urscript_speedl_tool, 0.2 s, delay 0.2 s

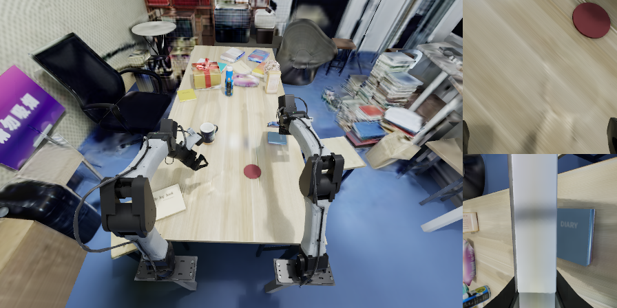R 289 603 690, 33 67 66, -5 71 -70, 18. L -125 639 502, 53 77 35, 70 -16 -69, 98. Camera 802, 2 77 64, 100 -3 0

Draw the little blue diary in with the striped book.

speedl(in_tool([-0.010, -0.015, 0.026, -0.01, 0.01, 0.04]), a=5) # right
rq_move(255) # right
speedl(in_tool([0.000, 0.000, 0.000, 0.00, 0.00, 0.00]), a=5) # left
rq_move(1) # left
